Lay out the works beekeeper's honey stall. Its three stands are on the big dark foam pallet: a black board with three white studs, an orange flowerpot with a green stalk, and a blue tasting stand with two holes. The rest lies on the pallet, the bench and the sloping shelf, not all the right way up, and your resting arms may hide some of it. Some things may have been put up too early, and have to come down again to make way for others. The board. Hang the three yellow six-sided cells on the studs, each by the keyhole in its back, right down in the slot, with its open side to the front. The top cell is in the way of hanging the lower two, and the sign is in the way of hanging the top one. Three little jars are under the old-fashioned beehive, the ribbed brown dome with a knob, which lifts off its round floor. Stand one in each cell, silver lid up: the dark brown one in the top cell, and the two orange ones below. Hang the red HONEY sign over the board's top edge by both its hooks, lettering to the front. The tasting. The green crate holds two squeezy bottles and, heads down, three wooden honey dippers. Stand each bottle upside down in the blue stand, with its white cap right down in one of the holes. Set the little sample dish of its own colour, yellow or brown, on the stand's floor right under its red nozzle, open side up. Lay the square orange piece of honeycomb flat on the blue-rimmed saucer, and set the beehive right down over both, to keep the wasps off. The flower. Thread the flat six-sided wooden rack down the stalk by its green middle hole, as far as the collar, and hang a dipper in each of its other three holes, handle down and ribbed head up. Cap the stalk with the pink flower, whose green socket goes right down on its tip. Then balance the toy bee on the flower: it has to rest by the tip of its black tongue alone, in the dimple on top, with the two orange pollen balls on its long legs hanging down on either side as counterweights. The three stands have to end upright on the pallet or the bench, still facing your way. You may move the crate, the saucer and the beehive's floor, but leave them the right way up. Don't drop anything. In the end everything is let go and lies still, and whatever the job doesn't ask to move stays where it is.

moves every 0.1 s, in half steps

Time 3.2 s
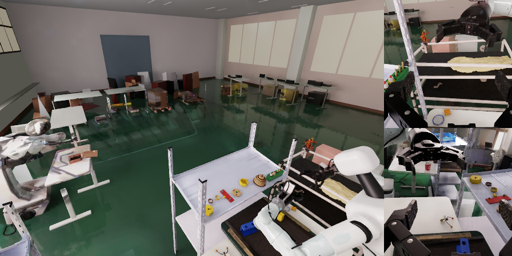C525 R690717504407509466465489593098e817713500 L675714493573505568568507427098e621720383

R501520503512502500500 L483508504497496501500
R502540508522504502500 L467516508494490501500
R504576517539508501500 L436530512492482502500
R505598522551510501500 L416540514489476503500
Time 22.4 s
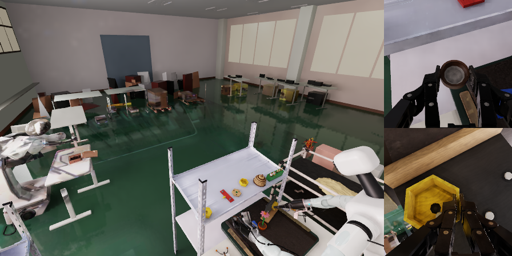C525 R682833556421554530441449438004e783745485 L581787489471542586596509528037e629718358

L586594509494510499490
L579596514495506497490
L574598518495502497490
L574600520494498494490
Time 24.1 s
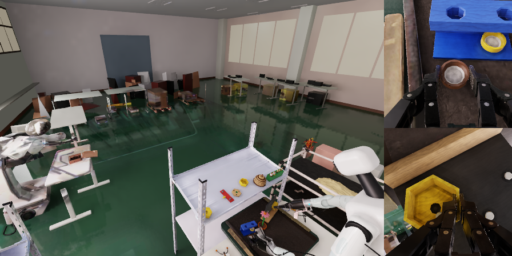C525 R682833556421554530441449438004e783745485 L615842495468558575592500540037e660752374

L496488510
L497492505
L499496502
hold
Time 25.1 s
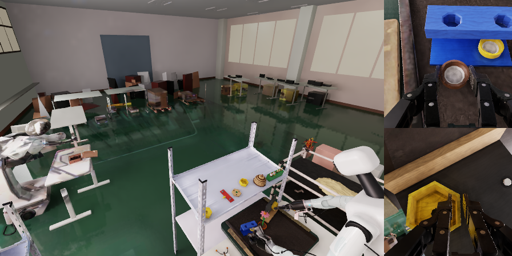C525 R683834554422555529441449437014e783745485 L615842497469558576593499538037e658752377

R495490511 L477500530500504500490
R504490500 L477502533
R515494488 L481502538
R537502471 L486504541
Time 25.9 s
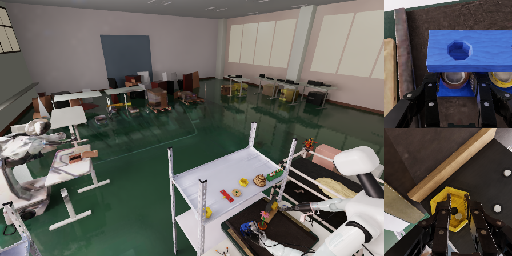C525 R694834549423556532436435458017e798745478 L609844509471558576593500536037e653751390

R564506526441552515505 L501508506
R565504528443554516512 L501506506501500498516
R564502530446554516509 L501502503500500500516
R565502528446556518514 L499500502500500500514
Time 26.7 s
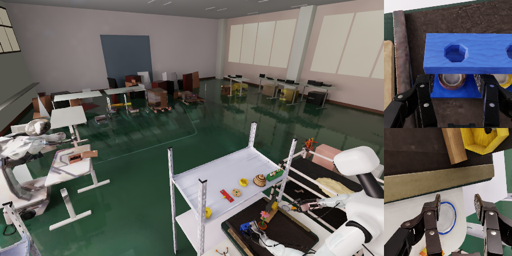C525 R720836557436566540477434572045e814731487 L610842508471557577593499536051e652750388

R564508530451562522510 L515476450
R564510530453564523510 L537462448497512501500
R564514530455564524505 L558450452497524498500
R563522527455564526500 L562436468497536501500
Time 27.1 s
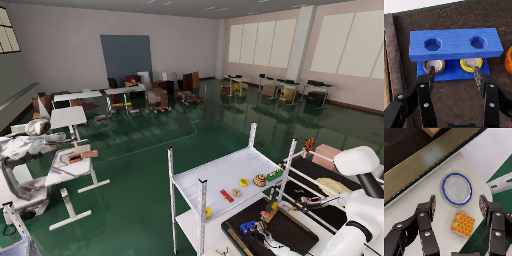C525 R730838561443570543519460590056e816726490 L619834502478557579596497529051e647745376

R564526530457566527500 L556426483498542503500
R559532527461562525500 L546414510502544504494
R552534523465558523500 L534408528505544503494
R534526517475544517500 L526404542510544504493
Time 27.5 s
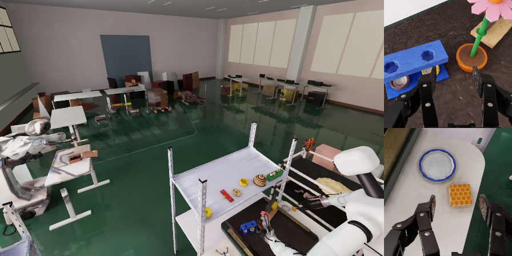C525 R742845567451573548565495575056e815726491 L636820502508557582600495494046e627727377

R522518509485528512500 L520400550511542505500
R510510506493514507500 L520408548511538505500
R503504502 L522416544512534503500
L518440532509524501500
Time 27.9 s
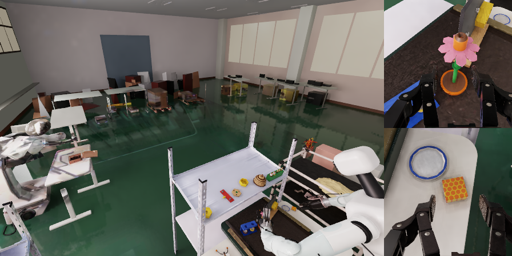C525 R744846568452573548572501569056e814727491 L642804509528552581595497468043e620717386

L519460523506518501500
L511480512503508502500
L501492506
hold
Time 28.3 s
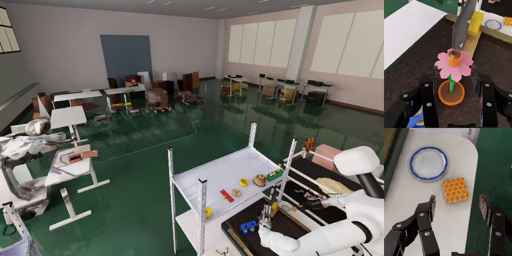C525 R744846568452573548572501569056e814728491 L644800511532550580593499463043e619716389

hold
hold
R497508505 L502504508
R492518509 L508508517
R484526514 L517514529
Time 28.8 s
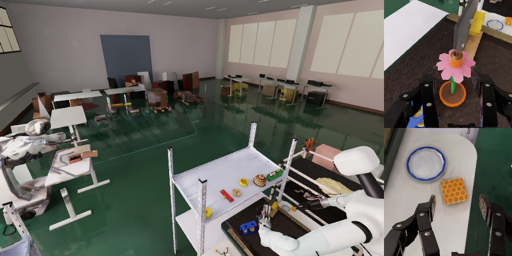C525 R743849569453573549573501569056e810730491 L644801513532550580593499464043e619717391

R478532512500500500500 L524516536
R476532516 L523518538
R476530516 L522518537
R483518513 L515514526
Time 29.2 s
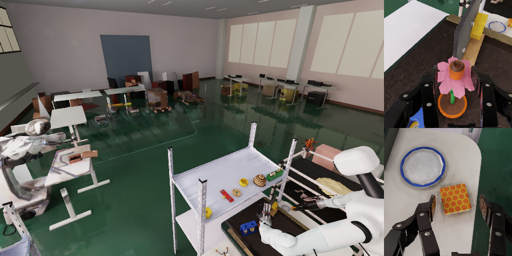C525 R739855572453573549573501568056e801735492 L647805519532550580593499464043e621720396

R489512507 L513508517
R496506502500500500460 L506504509502500501460
R497502501501500498460 L504504505502500501460
R498500499501500498460 L504502500500500500469
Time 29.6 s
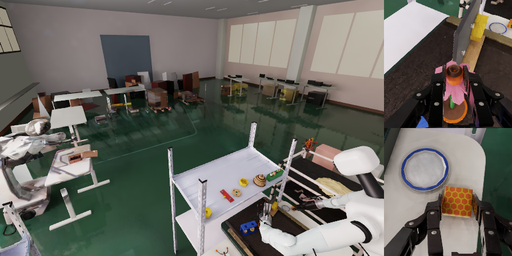C525 R738856573453573549573502568038e798736492 L648805521532550581593500464022e622721398

R503500502500500500464 L503502499498500499479
R506500501500500500464 L500502500498500499479
R503500502501500498464 L500502500500502500479
R500494500 L500498500
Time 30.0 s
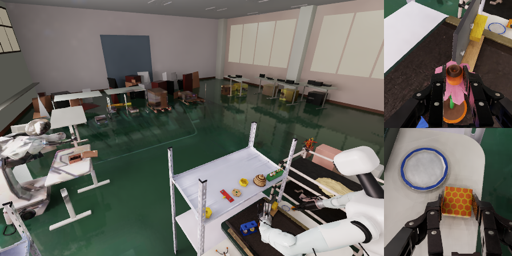C525 R738856573453573549573501568037e798735492 L648805521532550580593499463022e622721398

R502490501 L500494500
R503482502 L500484500
R504478500 L500474500
R493476503498506499490 L499464502
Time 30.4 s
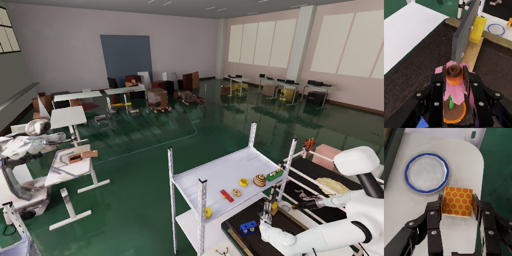C525 R738852573454574549574501567037e802733493 L649803521532550580593499463022e621719397

R484476507498512499490 L499458502
R471472505500512500490 L503474480500496500490
R476474504500514500490 L504494460501492503490
R470482510500520500490 L507518436497488501490
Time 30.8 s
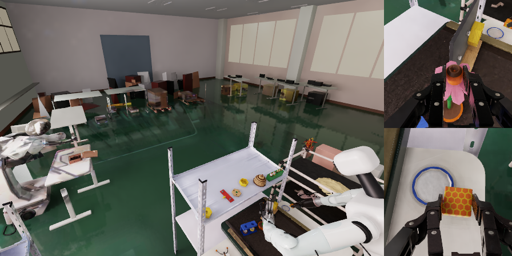C525 R733848574459574553580501560037e803731494 L650798517529550582594500466022e619716390

R460492511500524500490 L507530424497486498490
R447498505500524500490 L498544431497486498490
R447498505500524500490 L492556441495486497490
R454498506502522501490 L492560448495486497490
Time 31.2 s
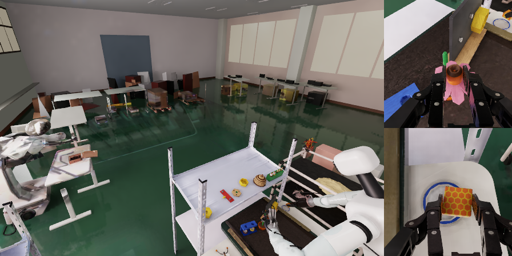C525 R724847576469574560589501545037e794737492 L648805507521550584597501476022e623721378

R455496508502520501490 L496558453498486496490
R476500501500512500490 L499562460498482496490
R492498502 L499568464496480495490
R504498505 L502568466497480493490
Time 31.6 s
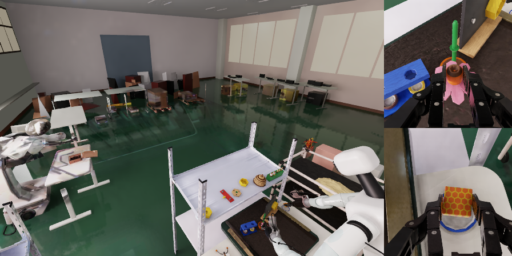C525 R720847576473574562592501539037e787740491 L644814501511551586599502486022e631729370

R502498504 L500566469499480494490
L491582469499478494490
L483594471501476494490
L490578475501478494490
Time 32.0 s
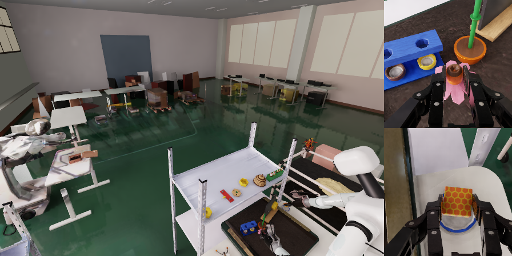C525 R720847576473574562592501539037e787740491 L638827496498550587600502501022e646741366

L505554480500484493490
L513524494500494496490
L507508497
L503498502
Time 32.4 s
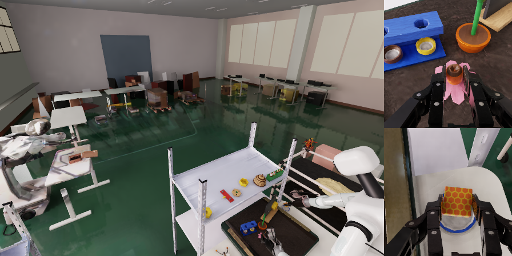C525 R720847576473574562592501539037e787740491 L639834494494550586600500507022e653746366

hold
L502498504
L502498504
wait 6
R500506496 L499506497
R503510492 L499512494497500501490
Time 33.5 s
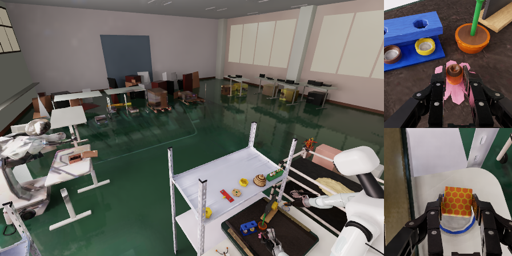C525 R720847576473574562592501539037e787740490 L639835494494550586600500507022e654747367

R500524488 L499522497
R498532492 L500528500
R496528495 L502526501
R494518494 L502516501
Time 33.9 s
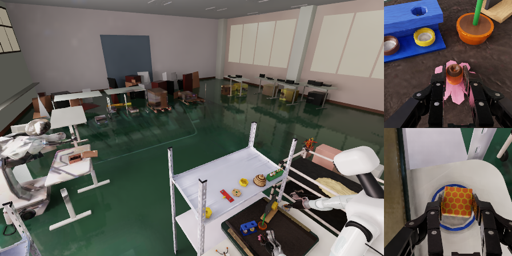C525 R721852576474574562592501539037e785742488 L639840493494551586600500507022e655748369

R493512496 L501508503
R496510495 L501508503
R499508494500500500514 L499504502500500500515
R498504496500500500513 L500504500500500500515
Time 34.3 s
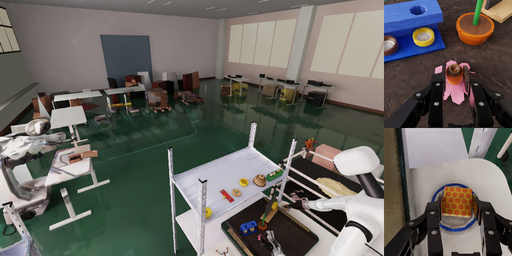C525 R721853576474574562592501538037e783743488 L639840494494551586600500507022e655749371

R496502495499500502511 L499504497500502500513
R496502495
R498502496
R499502497
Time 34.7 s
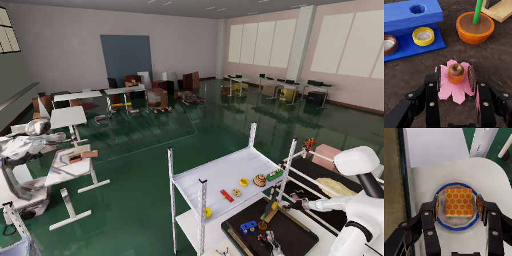C525 R720853575473574562592501539048e784743487 L639841494494551586600500507035e655749371

hold
R504492490 L503494488
R505484484 L502488478
R515470476 L499480460
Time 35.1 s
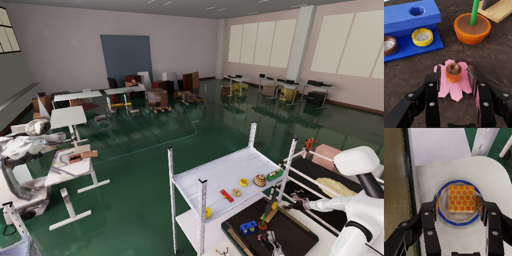C525 R720851573472574562592502539048e788742487 L639839491495550586600500506035e654747368

R519458469 L498474447
R504446474502486508500e575472509 L478448460
R487440483504474517500e588458514 L460428477
R479426492507468516500 L436410500499498502500
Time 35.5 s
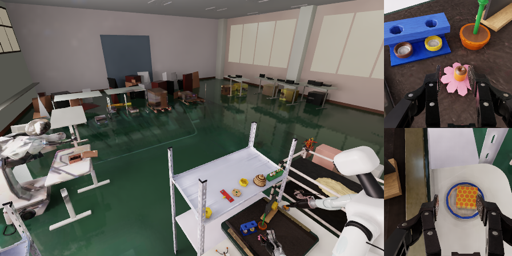C525 R719839568460570559587508549048e802737489 L635827487494550586600498508035e648739359

R460416489508464517500 L431410509
R452402489511462516500 L421408521502500504500
R459396491513462513500 L413408526
R459390491516462512493 L407410529502498504507
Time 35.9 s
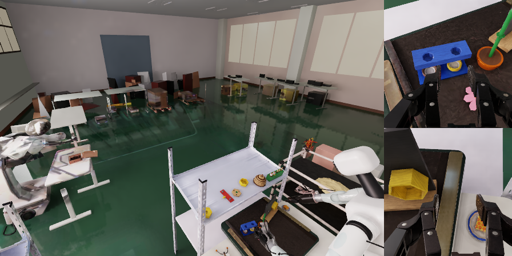C525 R710819565438560551570512571048e813726492 L621811490494550586600497509036e635727359

R460390492517464511493 L404408532503496507507
R455394496518468509492 L402408536505496508512
R448394501518470509495 L407408539504496505509
R440400502517474506495 L411402544507496504514
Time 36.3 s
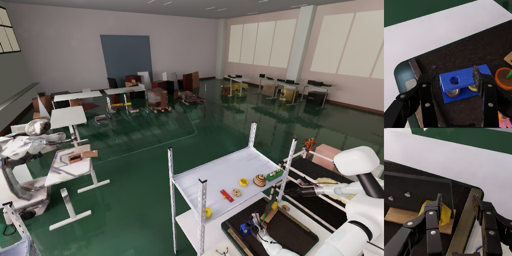C525 R700798565424550542552506585039e817717497 L606796496491549587599498511050e624715364

R436404508516478505500 L411390548507496507510
R429406505513482506500 L421390552508494505516
R428410502514484504500 L422386557509492508511
R426414501512486503500 L430390572514490508521
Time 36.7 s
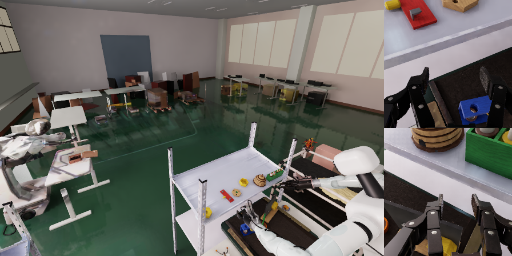C525 R686779566418543537540499591037e813708504 L592778505486546588599499516068e619706370

R422416504512486503500 L439394582515490510516
R418418503512488503500 L471430600519486507519
R415420504510490504500 L498460614522484509511
R422428501508490503500 L548516598520486503506
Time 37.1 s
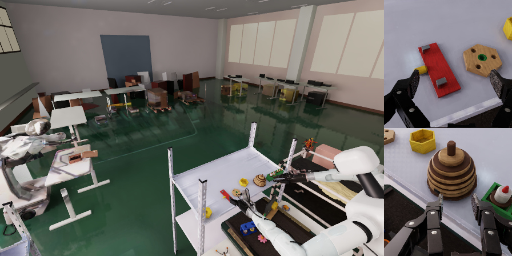C525 R670763566414539533533494594037e805700512 L584763523472531591596505528089e620714378

R428432502508492503500 L576562575514490497500
R450454502506494501500 L572566547509492494500
R464468501504496500500 L556554528506494494500
R486488500 L529528513
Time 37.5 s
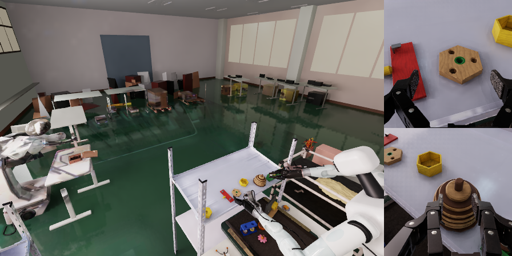C525 R661755566412537531530491595037e798694516 L593770532468525591594503533089e630733385

R494494501 L516518505
R502504501 L503506499
hold
hold
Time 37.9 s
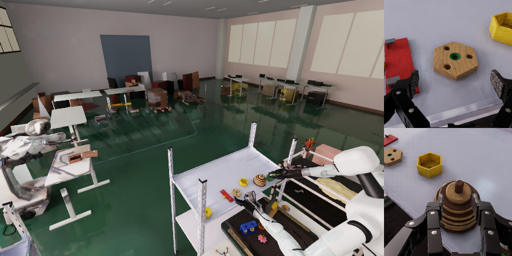C525 R660754566412537531529490595037e797694516 L595772532468525591594502533089e632735385

hold
hold
R490504505 L497504512
R478510512 L495504523498498499500
R466516517 L493504538497496501500
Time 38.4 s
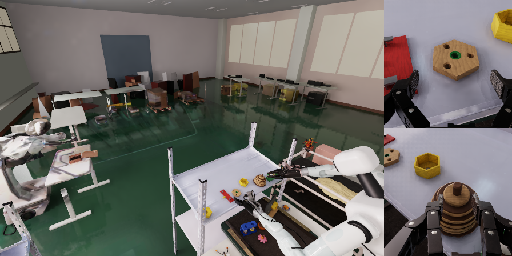C525 R659755568412537531530490595037e795695516 L594774534467526591594502534089e632735387

R460520520497500498500 L489500548499494502500
R456522517 L485502550
R454518514 L489504548
R468514506 L493502534
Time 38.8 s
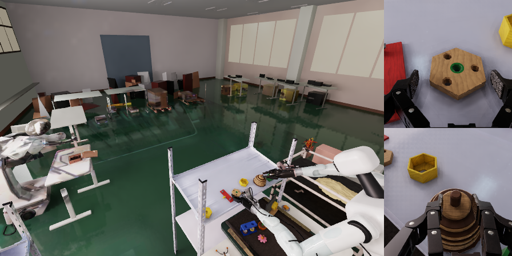C525 R650759572413538531530491595037e785697518 L591776542464527589593503536089e633736397

R482508503 L498500522
R493502503502500501463 L500500512500502500460
R497502501500500500463 L500498504500502500460
R498500499500500500475 L499498502500500500460
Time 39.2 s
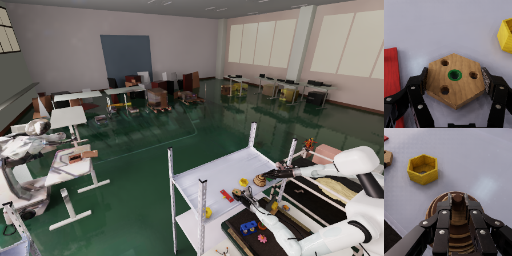C525 R648760573413538531530491595015e783698518 L591775545465526590594502535068e633736399

R500500500500500500486 L497502498500500500460
R501500498500500500486 L497502498500500500460
R500500500500500500486 L498502499500500500460
R501492498 L498498499
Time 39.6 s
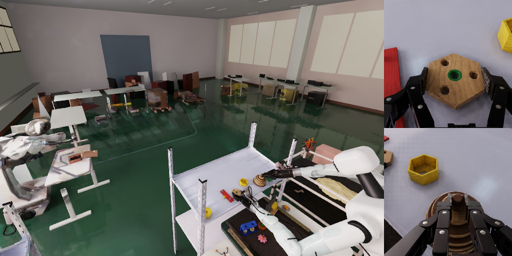C525 R648760572413538531530491595015e783698518 L591775545465526590594503535068e633736399

R503484499 L499492497
R504466498 L500482496
R506454499 L499472497
R505444496 L509462489498508499490
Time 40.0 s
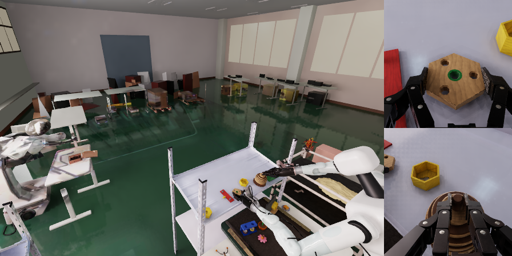C525 R649753571413538531530491595015e784692519 L593773544467528590594501534068e630732398

R506444494 L522458480495516497490
R505456496 L527470460492526497490
R506468499 L531482446490534496490
R522488488499498502490 L537484422491536499490
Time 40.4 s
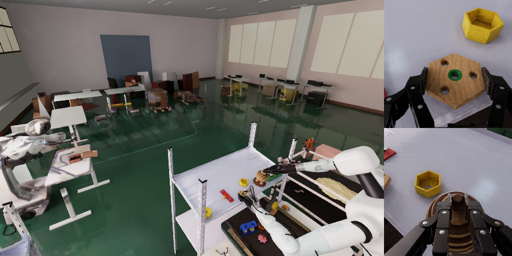C525 R649746570413538531530491595015e786684520 L603772538485534593599498517068e620718391

R540500478497496505490 L536470407492532502490
R552510469495494504490 L551490407493530503490
R554508466494494506490 L565510418493528503490
R572512456493492507490 L572552446494522501490
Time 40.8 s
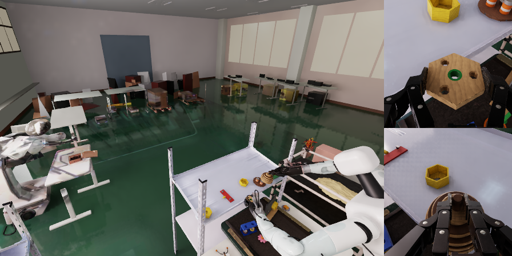C525 R658747564410536526526495596015e797688517 L614771521505539592600499495068e616706380

R594524448489492510490 L576580469496520500490
R607540453489496510490 L577602494495516497490
R605546459488498509490 L580610507497512498490
R601560466487502506490 L573600519499510497490
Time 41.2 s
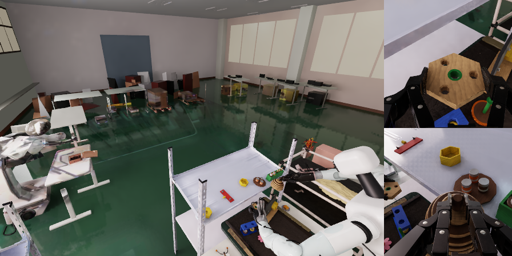C525 R680756553407532520522503597015e816699506 L628790519514541590599501484068e620717383

R599564474488508504490 L570596520498508496490
R588580484487514502490 L552570518499506497490
R580588493488518500490 L541546514499506497490
R566598511489524498490 L521522508
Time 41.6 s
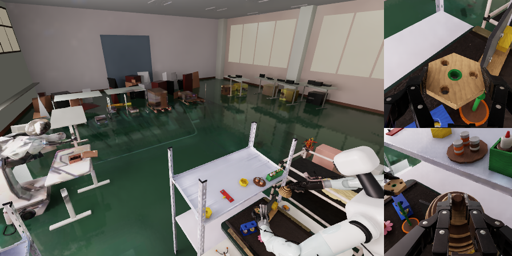C525 R698773551410533527532510594015e825708495 L636803521518543589598500480068e625727390

R558604524490528494490 L511506505
R543606536493532493490 L505496503
R537604542493534493490 L503496502
R534606544493536493490 L503496502
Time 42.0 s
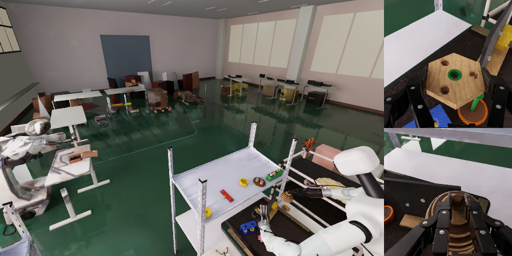C525 R707794559420539545553511584015e824722486 L636804521519543589598499480068e626727390

R534606552496536491490 L503496502
R532608551497538489490 L503496502
R533606549497538489490 L502496504
R536598541497536489490
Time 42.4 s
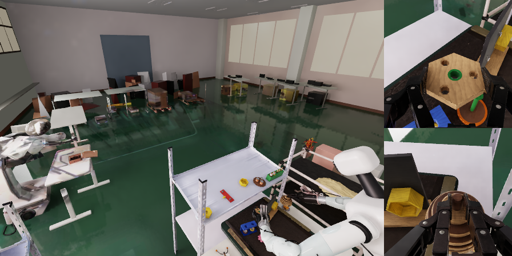C525 R714816570438546563573506568015e813741472 L637804522519542589598500479068e626727390

R538590538500534488490
R529562525500526493490
R519544512499518494490
R510516511501508498490
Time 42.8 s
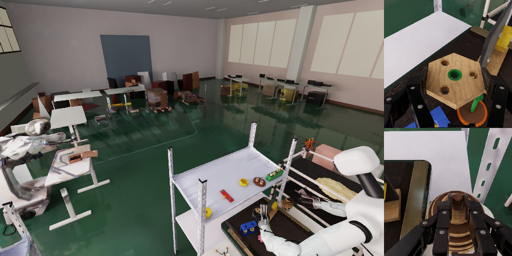C525 R720829575452550572583501555015e799751462 L637804522519542589598500479068e626727390

R500504504
R497494505
R496492502
R496494502
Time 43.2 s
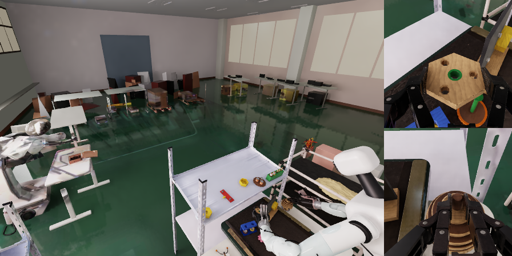C525 R720829575452549573584501555015e798752462 L637803522519542589598499479068e626727390

R496494502
hold
hold
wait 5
L522502499
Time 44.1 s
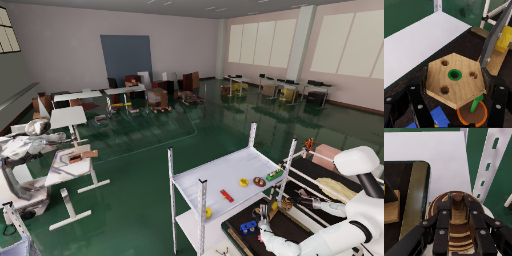C525 R720828576452549573584501555015e798752462 L637803522519542589598499479068e626727390

L545504500
L565504498
L565508498
L542512498
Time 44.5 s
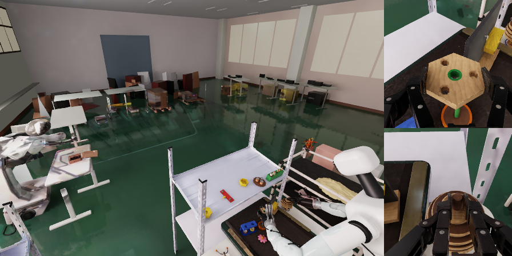C525 R720828576452549573584501555015e798752462 L648804523519542589598500479068e628730388

L518518497
L501524498
L501528498
L504536498
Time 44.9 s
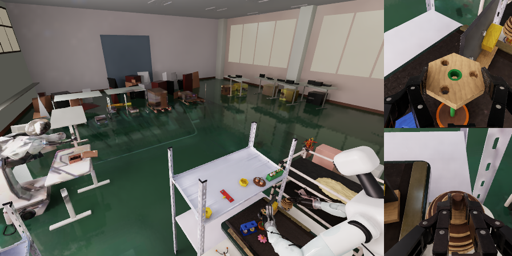C525 R720828576452549573584501555015e798752462 L649808523519542589598500479068e630733389

L501542498
L503544499
L502536501
L503528499
